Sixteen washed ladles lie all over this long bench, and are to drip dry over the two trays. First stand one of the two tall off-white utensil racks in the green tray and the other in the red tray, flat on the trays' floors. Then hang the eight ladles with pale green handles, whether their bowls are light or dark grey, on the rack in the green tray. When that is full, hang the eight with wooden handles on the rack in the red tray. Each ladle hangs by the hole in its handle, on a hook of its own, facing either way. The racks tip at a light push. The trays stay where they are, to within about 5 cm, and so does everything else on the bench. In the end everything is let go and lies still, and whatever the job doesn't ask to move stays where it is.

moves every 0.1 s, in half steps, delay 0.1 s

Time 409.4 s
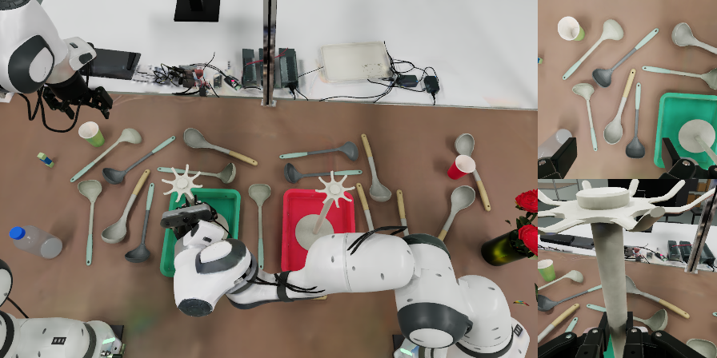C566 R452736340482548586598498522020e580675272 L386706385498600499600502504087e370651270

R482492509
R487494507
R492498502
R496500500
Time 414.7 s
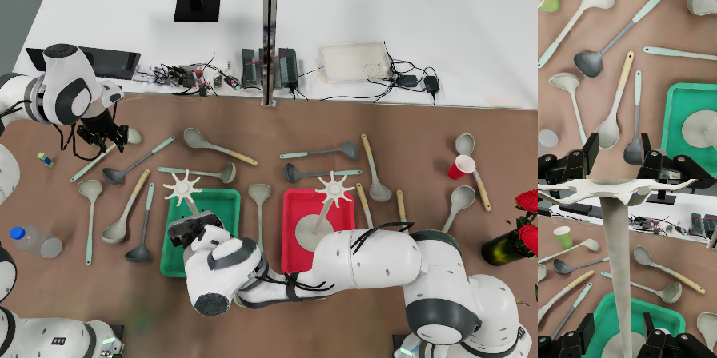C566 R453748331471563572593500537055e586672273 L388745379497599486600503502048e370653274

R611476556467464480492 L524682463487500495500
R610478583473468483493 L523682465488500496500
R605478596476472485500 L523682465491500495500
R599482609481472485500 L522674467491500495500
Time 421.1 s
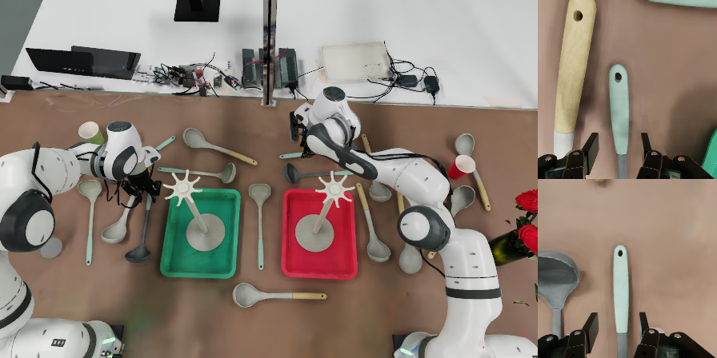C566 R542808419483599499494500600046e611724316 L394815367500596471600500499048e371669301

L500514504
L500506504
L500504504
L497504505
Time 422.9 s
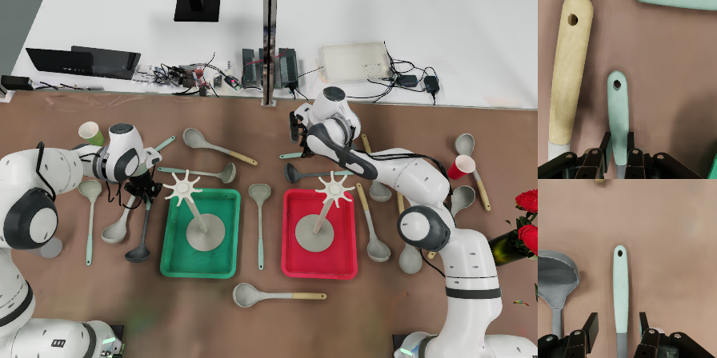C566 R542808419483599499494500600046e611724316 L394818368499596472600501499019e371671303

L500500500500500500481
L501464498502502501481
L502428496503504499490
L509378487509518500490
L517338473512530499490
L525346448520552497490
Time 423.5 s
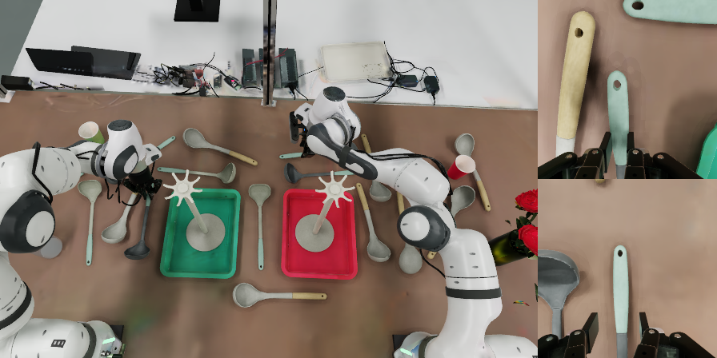C566 R542808419483599499494500600046e611724316 L396811370499597476600500496019e372667299

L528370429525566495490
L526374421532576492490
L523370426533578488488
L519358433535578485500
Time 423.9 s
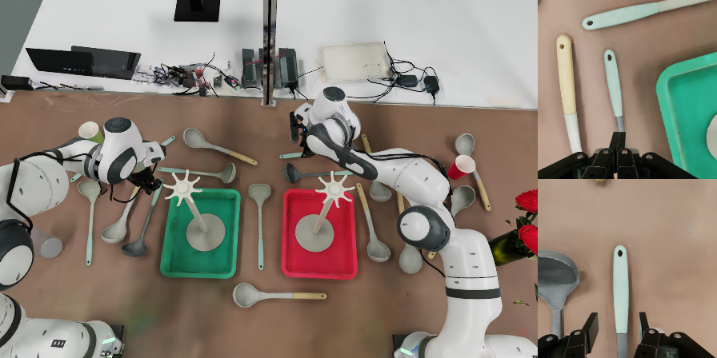C566 R542808419483599499494500600046e611724316 L402792367497599490594500465001e373656281

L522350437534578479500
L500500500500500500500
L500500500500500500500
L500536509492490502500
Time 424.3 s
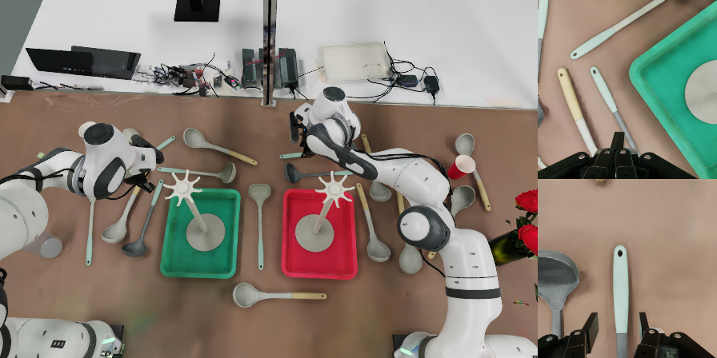C566 R542808419483599499494500600046e611724316 L405774363501600504581501441000e373649261

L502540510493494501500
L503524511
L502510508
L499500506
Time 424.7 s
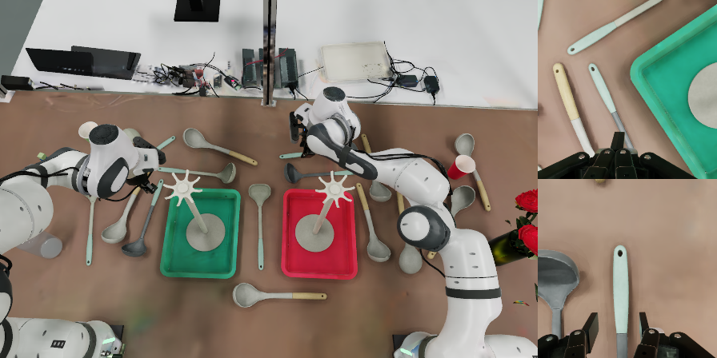C566 R542808419483599499494500600046e611724316 L406779363501600502582500443000e373650265

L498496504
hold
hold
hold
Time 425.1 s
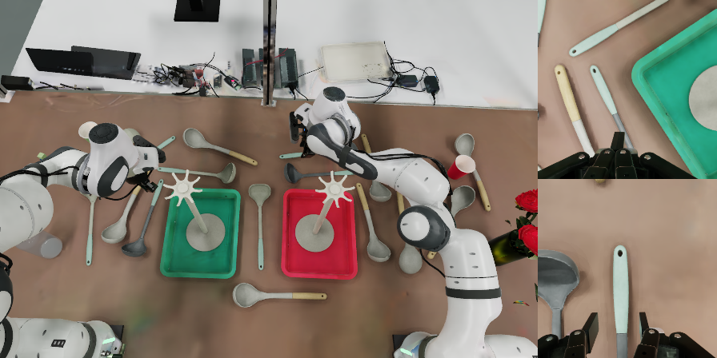C566 R542808419483599499494500600046e611724316 L405779364501600502583500444000e373650265

hold
R498512504
R498526508
R497536510e464550492
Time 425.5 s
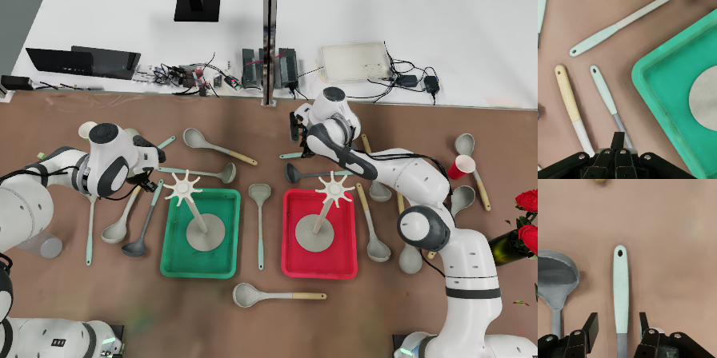C566 R542809419483599499494500600046e611724316 L406779364501600502583500444000e373650265

R494542511e456558488
R492538507e456552488
R492530507e459546487
R495518502e479522493
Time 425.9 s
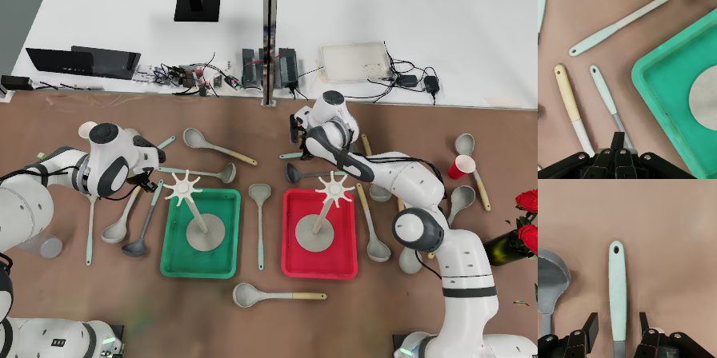C566 R542815419483598499496501600046e609729316 L405779364501600502583500444000e373650265

R498508499501494498500
R500502500501494498500e496496498
R500498500501494498500
R500498500503494499500
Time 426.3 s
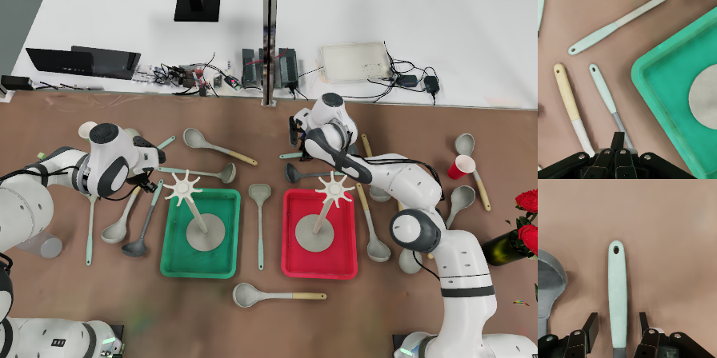C566 R541817419482598498496501600046e608730315 L405779363501600501583500444000e373650265

R499494502503494499500
R498492499501494498500
R498492495499494497500
R500492496
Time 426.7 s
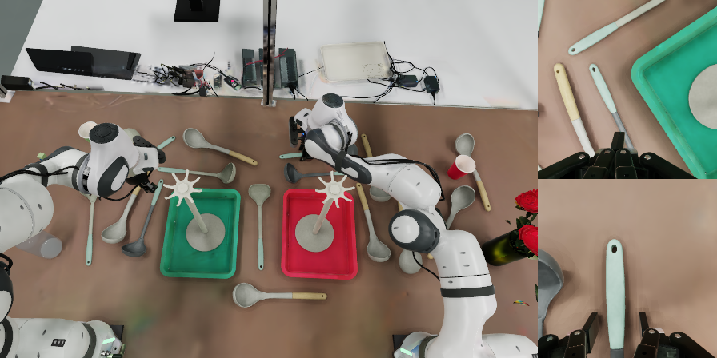C566 R541818420482598499495500600046e608730315 L405779364501600501583500444000e373650265

R499492497
R501494498
R504496497
R504500497e504500502
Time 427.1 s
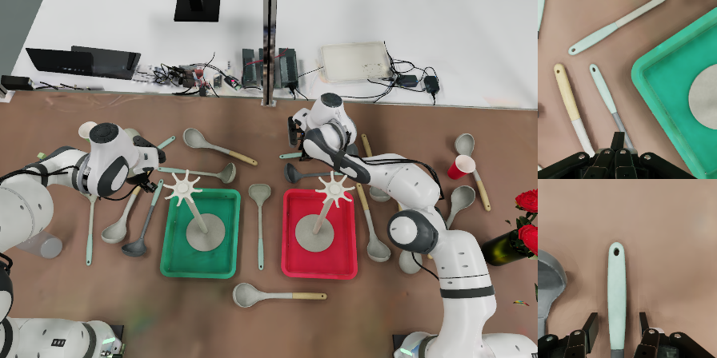C566 R541816420483599500493499600046e607730315 L405779364501600501583500444000e373650265

R504502497
Re504500502
hold
hold
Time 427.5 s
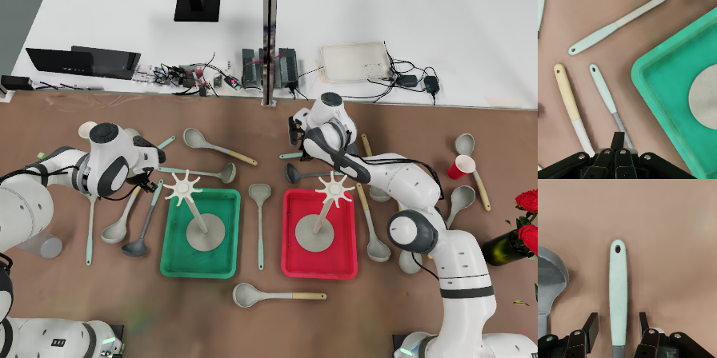C566 R542816419484599499493500600046e607730315 L405779364501600501583500444000e373650265

hold
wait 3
R499504502501500503460
R499502502501500503460
R499502502501500503460
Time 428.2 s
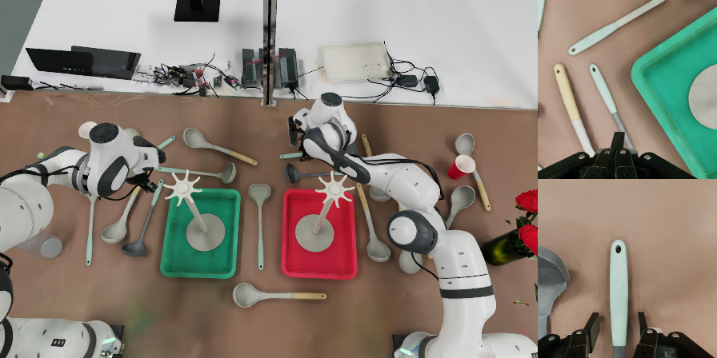C566 R541816419484599498493500600039e607730315 L405779364501600501583500444000e373650265

R499500502501500503466
R499500502501500503476
R499500502501500503483
R499500502501500503483
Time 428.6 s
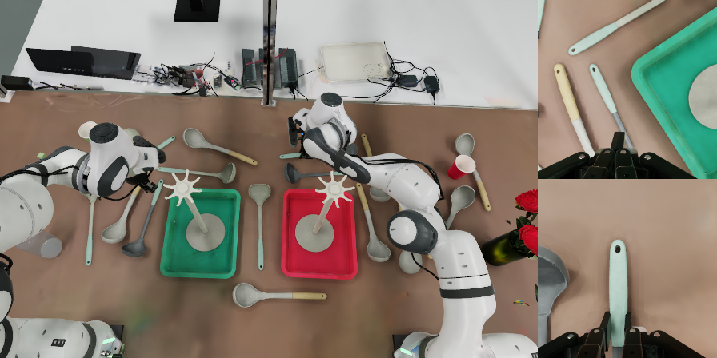C566 R541816419484599499493500600018e607730315 L405779364501600501583500444000e373650265

R498500499501500503483
hold
R497500496e502496501
R497500496e500498500
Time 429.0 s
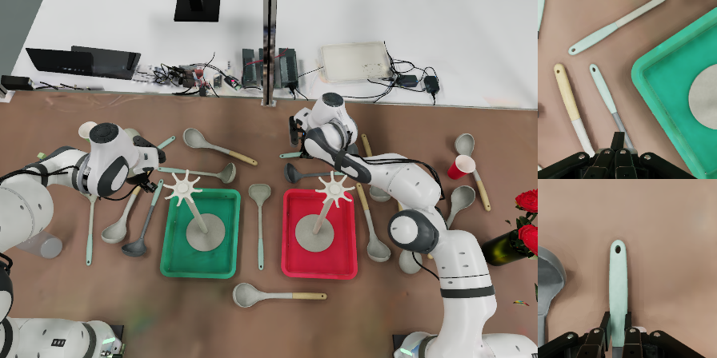C566 R542817420482598499494500600018e608730315 L405779364501600501583500444000e373650265

R497500496
R497500496
R497500496
R497500496
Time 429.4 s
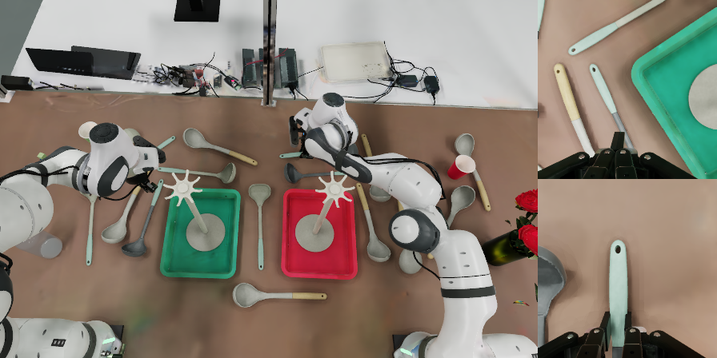C566 R541817420482598499494500600018e608730315 L405779364501600501583500444000e373650265

hold
hold
hold
hold
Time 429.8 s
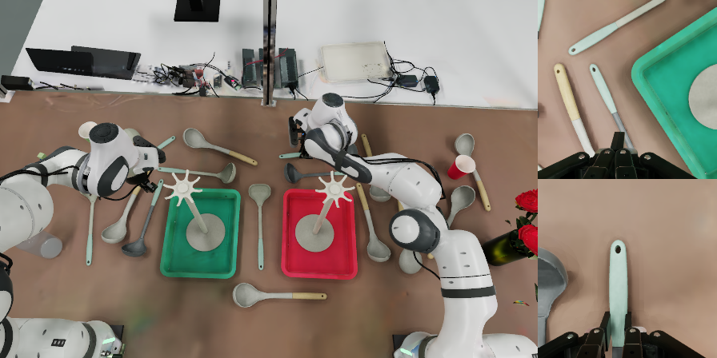C566 R541817420482598499493500600018e608729315 L405779364501600501583500444000e373650265

hold
R504466497 L497518505496496503540
R502434496 L493534510493490505540
R503384490498496504490 L489564521484478509540
R506344485499492506490 L485590533476466512535
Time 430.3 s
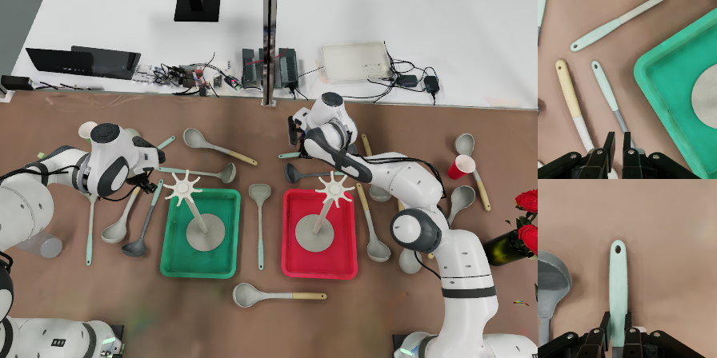C566 R540813419481598499492499600018e609727316 L404780363498600500584501446017e373651268

R504356466495486509490 L486616543468456513526
R500384448495480509490 L487634550464448513517
R484390433494476506490 L494630549466452509508
R467384426495476502490 L499618545469458506500
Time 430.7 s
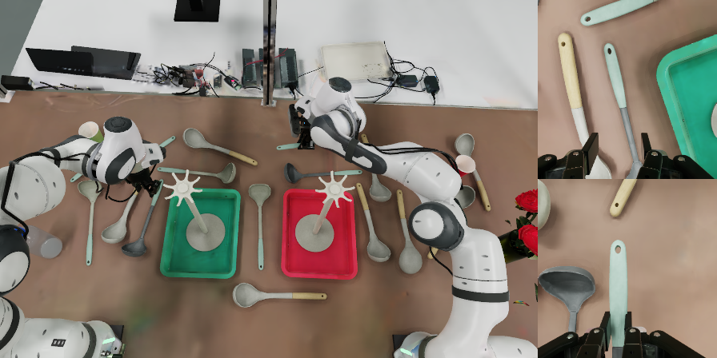C566 R537793417476597498486498599018e615714315 L399793366493599485594501465048e373657283

R448370423496478498490 L506592535480472503500
R435358422497478496490 L510570528487482502500
R427358420498480499490 L515544519493492501500
R421362422499482502490 L514528512
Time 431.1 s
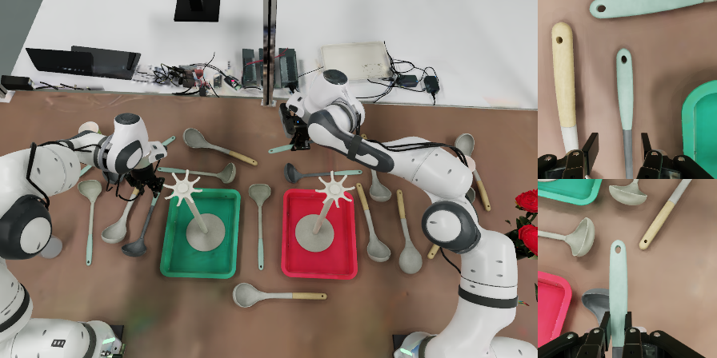C566 R527776405475597494475500597018e616704313 L398806370494596473598501480048e372667298

R418368420495482509490 L513516509
R419374418493484514490 L510510507
R417378418490482519490e477460474 L508508506
R417382418490482524490e478466477 L507508504
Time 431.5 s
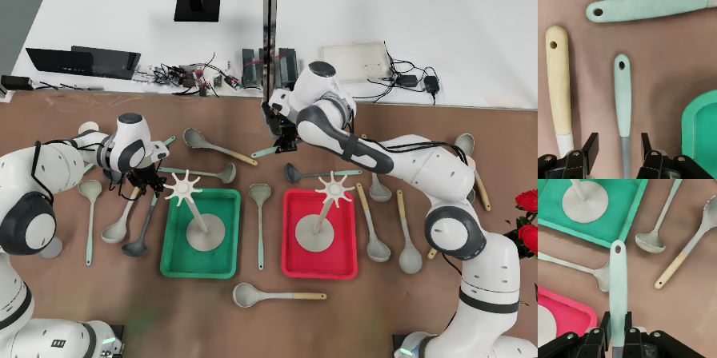C566 R512757392470595489465500594018e612696309 L399808371494596472598501481048e373669300

R413384416488478527490 L507510504
R410386414485476533490 L505510503
R406390412478474541490 L505508503
R404392413474474549490 L504506502
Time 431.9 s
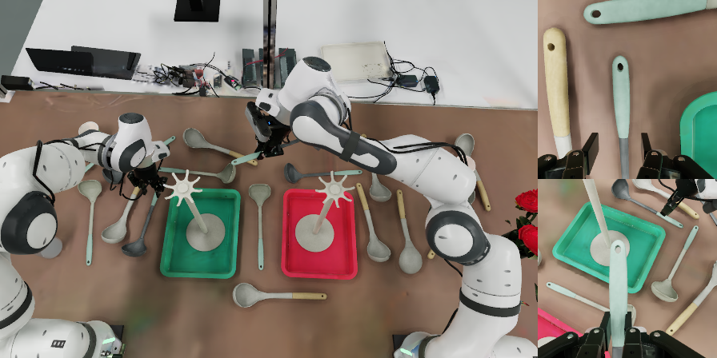C566 R497741376459589479455501589018e609692307 L399809371494596472598501481048e373669301

R408404422468478556490
R411416433464480560490
R428442457467486553490
R441462475473490547490
